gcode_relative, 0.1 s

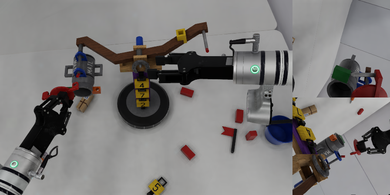R 388 -87 351, 29 92 -27, -80 39 45, 50. L 396 123 238, 89 -45 -13, 26 25 93, 22. Camera 93 -28 799, 46 -5 -89, -11 -99 0

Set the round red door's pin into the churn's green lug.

T1 G91 G1 X0.0 Y0.0 Z0.0 A0.0 B0.0 C0.0 S49.1
T2 G91 G1 X6.7 Y-10.3 Z-1.7 A3.6 B-4.6 C-5.2 S10.8
